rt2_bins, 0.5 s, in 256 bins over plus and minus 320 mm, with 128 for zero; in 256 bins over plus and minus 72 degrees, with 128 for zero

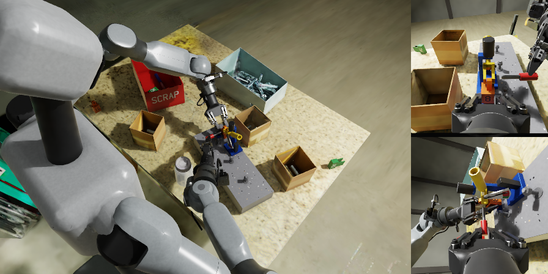R 459 12 123, 72 64 -27, -9 -30 -95, 14. L 548 9 79, -19 -76 -62, -97 26 -2, 27. Camera -48 -480 1045, 43 44 -79, 71 -70 0

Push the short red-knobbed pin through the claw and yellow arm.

0 130 127 127 128 128 127 255 127 125 127 128 128 128 255
